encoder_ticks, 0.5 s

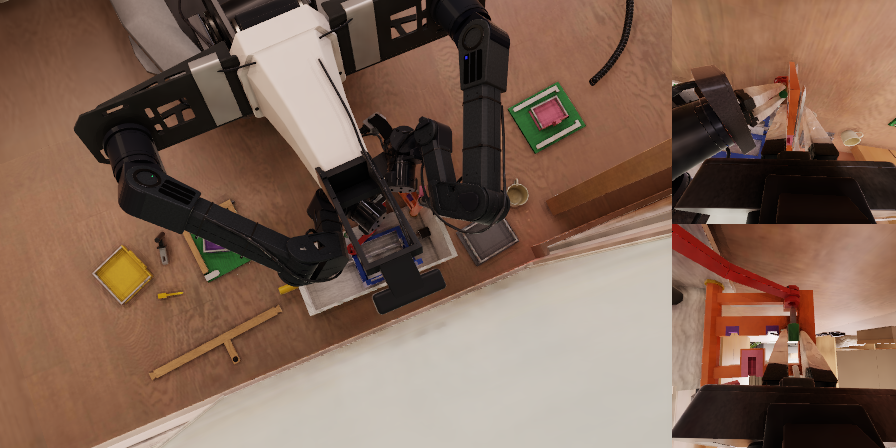R joints 52 145 -71 -47 1 105, 81 128 108, -17 71 -69, -98 -19 4, 14. L joints -46 125 -15 -75 41 141, 78 152 153, 1 0 -100, -17 99 0, 17. Camera 328 -115 1494, -13 6 -99, 42 91 0
2643,3695,1235,1513,2063,3244,14,1524,3467,1881,1196,2511,3653,17

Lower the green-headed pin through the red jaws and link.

2645,3686,1251,1504,2060,3247,0,1524,3467,1881,1196,2511,3653,4
